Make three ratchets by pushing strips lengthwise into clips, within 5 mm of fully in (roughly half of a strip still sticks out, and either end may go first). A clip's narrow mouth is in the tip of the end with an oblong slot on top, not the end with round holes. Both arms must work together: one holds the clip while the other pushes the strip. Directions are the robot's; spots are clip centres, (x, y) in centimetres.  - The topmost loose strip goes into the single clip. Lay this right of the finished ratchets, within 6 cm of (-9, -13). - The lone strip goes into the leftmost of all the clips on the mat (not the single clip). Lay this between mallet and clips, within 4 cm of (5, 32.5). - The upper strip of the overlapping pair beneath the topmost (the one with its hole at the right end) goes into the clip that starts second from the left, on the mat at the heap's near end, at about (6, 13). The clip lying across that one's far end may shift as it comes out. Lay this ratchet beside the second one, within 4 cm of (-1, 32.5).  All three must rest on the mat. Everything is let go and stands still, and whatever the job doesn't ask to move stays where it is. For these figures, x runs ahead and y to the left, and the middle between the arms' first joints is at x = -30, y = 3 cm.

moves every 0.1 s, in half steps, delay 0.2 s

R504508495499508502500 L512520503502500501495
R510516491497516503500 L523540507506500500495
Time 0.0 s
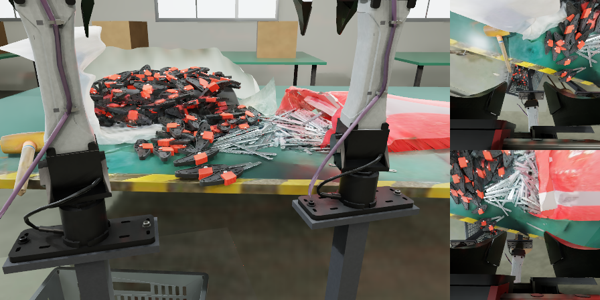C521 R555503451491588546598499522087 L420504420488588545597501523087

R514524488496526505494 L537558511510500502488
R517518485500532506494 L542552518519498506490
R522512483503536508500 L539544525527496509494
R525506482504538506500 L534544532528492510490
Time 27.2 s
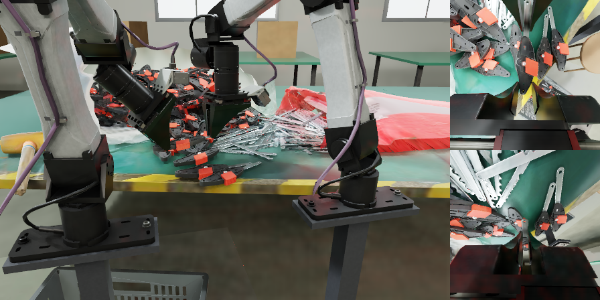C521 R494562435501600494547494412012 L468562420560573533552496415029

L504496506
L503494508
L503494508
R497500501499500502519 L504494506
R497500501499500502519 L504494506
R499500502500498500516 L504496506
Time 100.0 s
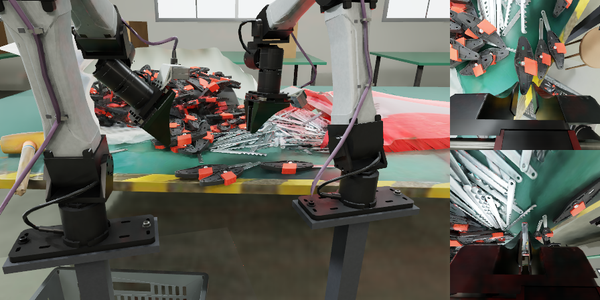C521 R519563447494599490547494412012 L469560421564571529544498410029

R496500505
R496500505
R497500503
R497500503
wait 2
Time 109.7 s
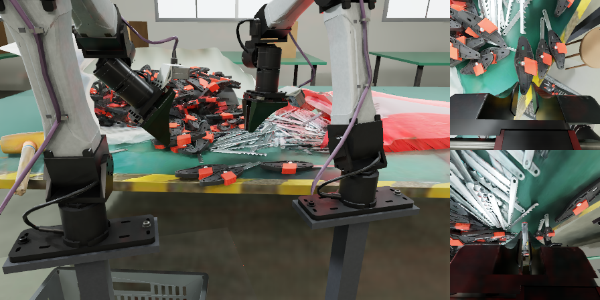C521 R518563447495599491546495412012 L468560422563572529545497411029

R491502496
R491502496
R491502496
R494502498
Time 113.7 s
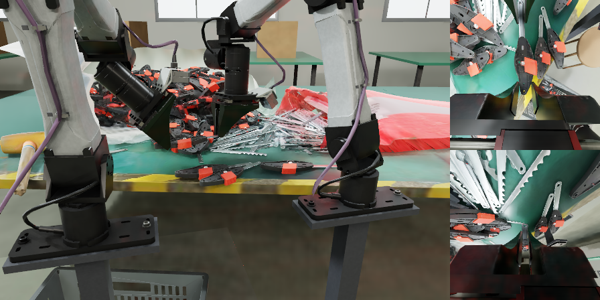C521 R499563437497600491549494413012 L469562421564572526544494410028

R491496496502500490490
R485496494504500491490
R485496494504500491490
R488496493503498493490
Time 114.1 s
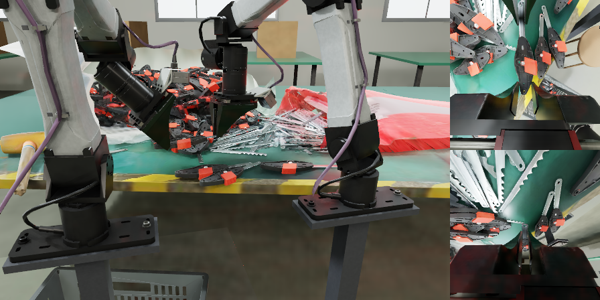C521 R498563437498600491548493412012 L468562421563573527544494410028

R489494495
R489492495
R489492495
R489492495
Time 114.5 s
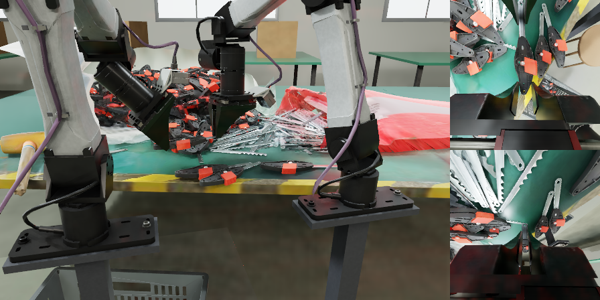C521 R497563437500600493547493412012 L468562421563573526544494410028

R489494495
R489496495
R491498496 L504498502
R490498498 L504496502
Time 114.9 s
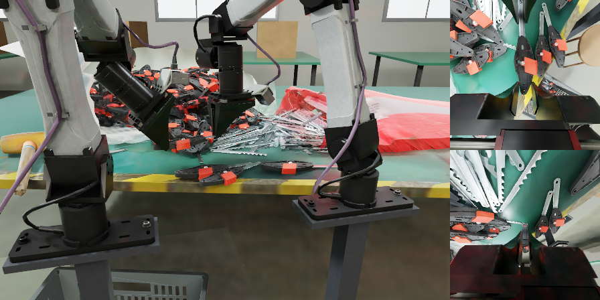C521 R497562437503600493547493412012 L468563421563573526544494411028

R492498499 L503496503
R492498499 L503496503
R492498499 L504496502
R492498499 L504496502
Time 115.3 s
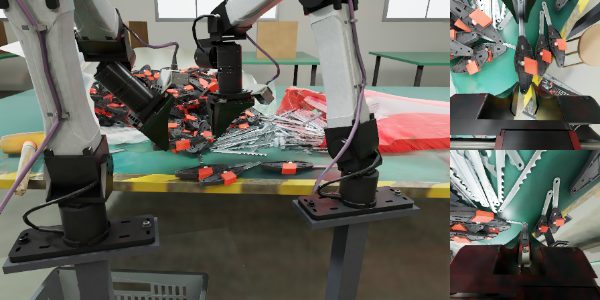C521 R497562437504600493548492412012 L468563420562574526544494411028

R492498499 L503496503
R492498499 L503496503
R492500499 L504496502
R494500500 L503496503
R494498500 L504496502
R494500500 L504496502
R494500500 L503496503
R494500500498500504519 L503496503
R494500500498500504519 L503496503
R494500500498500504516 L504496502
R521506517506504492500 L494504498
R535510525508506486500 L491506496495498507490
R534510523508504486500 L491508496495498507490
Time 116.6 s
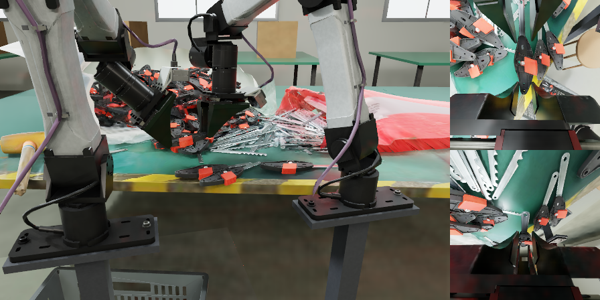C521 R491561433496599489551492414030 L469561421566570527543494410028

R532510522508504486500 L491508496495498507490
R536488522508502486500 L471504486495498507490
R540468519507500488500 L454502476495498507490
R556456512508500486500 L428500476498496506490
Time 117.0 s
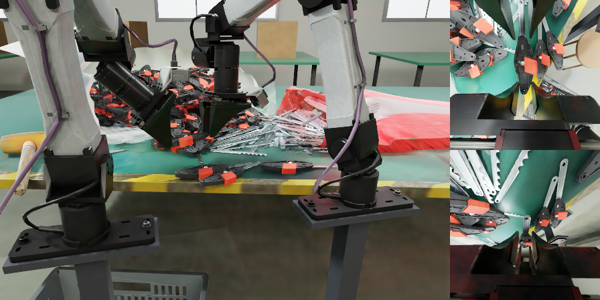C521 R493561435497599490549493413030 L469561421566571527543494410028

R572454500508498482500 L410496477500494506490
R578458489507498479500 L417494480
R591450486512496477500 L423496481498502504490
R603448482515496474500 L425502482497502501490
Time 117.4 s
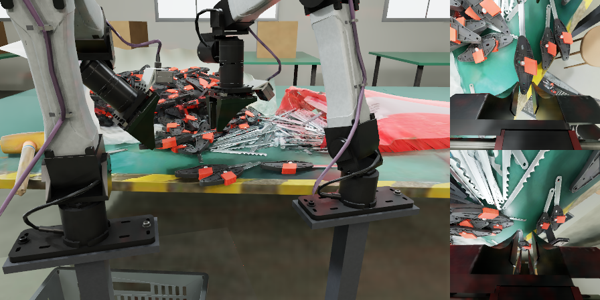C521 R498558439501600493547494412030 L458561420562573531549495413028

R617452480515496469500 L421510482494500500490
R601464475510496472500 L443512480493502497490
R603470476511496470500 L445510481493502497490
R608470476511496468500 L441508482493502497490
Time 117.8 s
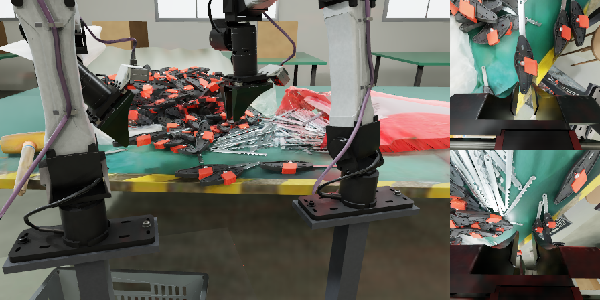C521 R507553440507600501546497411030 L446560421558574535552500415028

R619466474512496466500 L425508482491498496490
R603466478511496470500 L443510480491500496490
R603466476511496470500 L447512478491500496490
R608470476511496468500 L445512475489500495490
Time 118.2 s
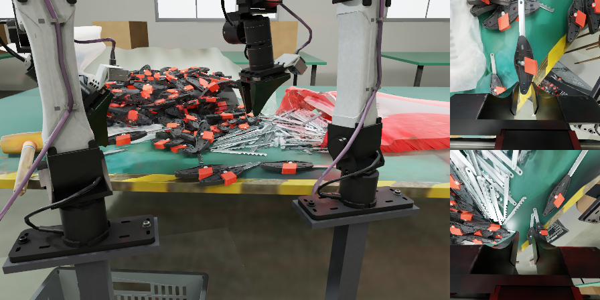C521 R519549439517598507545498411030 L434560422555575537555501416028

R615468475512496466500 L432512476489498495490
R600468475511496470500 L445514477489498495490
R590470477508494471500 L461520473489500495490
R581478478505494472500 L476524470487502495490
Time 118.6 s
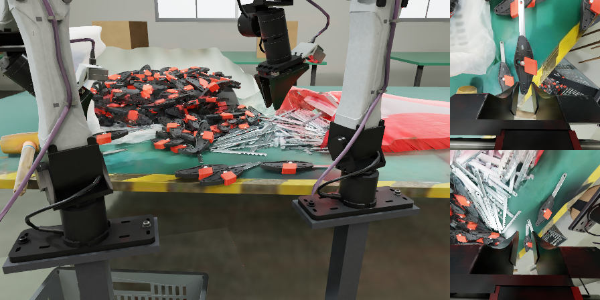C521 R531545439526596513545500411030 L423560423553575540557503418028

R577482476505496474500 L477526471486502492490
R567482476506496476500 L479524474486500492490
R551484476503496482500 L489528474488500493490
R540488478500496485500 L499532471488502493490
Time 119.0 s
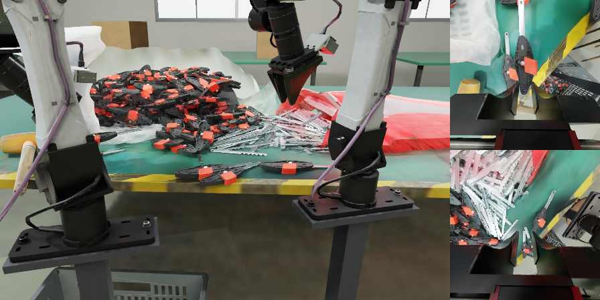C521 R539542439533592518545501411030 L416561423552575541558504419028

R533492479499496487500 L505534472488502493490
R529494477499496487500 L505540472486502492490
R529494477499498487500 L505544472486500492490
R526494479498498488500 L503548473488500493490
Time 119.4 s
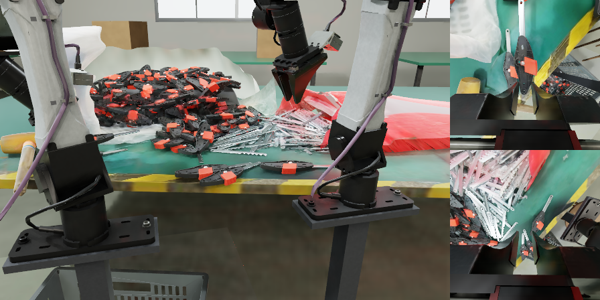C521 R542541439536591520546502411030 L414563423552575541558504419028

R521492481499498491500 L505546474490500494490
R514494487499498493500 L505538474490500494490
R508498492 L503532473490500494490
R503500497 L503530473490500494490
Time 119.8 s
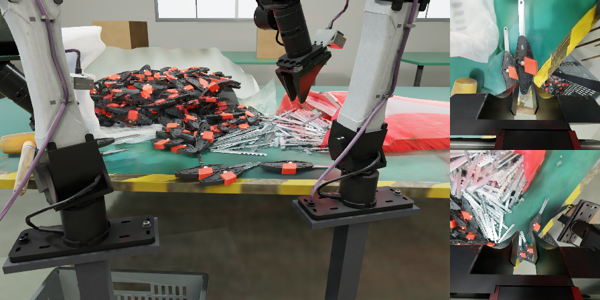C521 R545540437539590520546500411030 L414565423552575540558503419028

L505530474490500494490
L505530474488500493490
L506524476489500495490
L504514484493500497490
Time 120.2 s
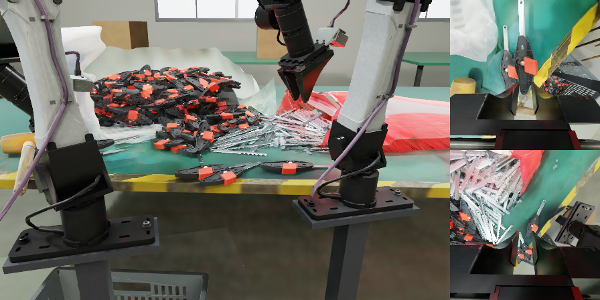C521 R546540436541589520547498412030 L414567422553575540558502419028

L504504491
L502500494
L504500495
L503500497
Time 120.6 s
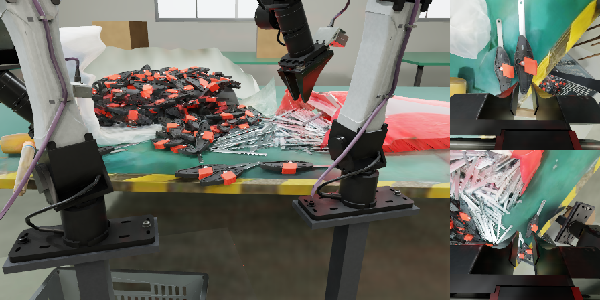C521 R546540436541589520547498412030 L414569420554576537558499419028

L503500497
L503500497
L503500497
L503498497
L503498497
L503498497
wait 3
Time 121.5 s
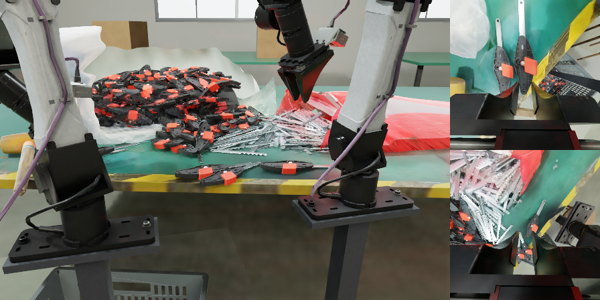C521 R546540436541589520547498412030 L415569420554576537558498419028

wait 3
L499510502
L499516502
L499522502
L497520503
L492520508506500502490
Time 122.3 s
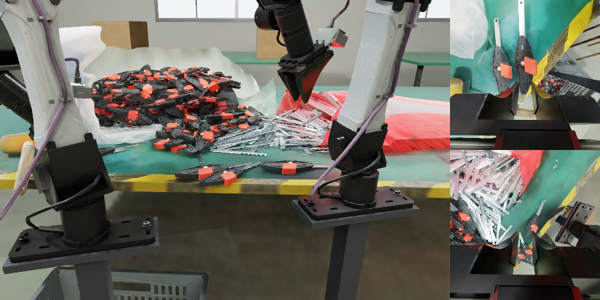C521 R546540436541589520547498412030 L415570419555575536558496419028

L489520511507500503490
L488524512509500504490
L488524512509500504490
L489516515511502505490
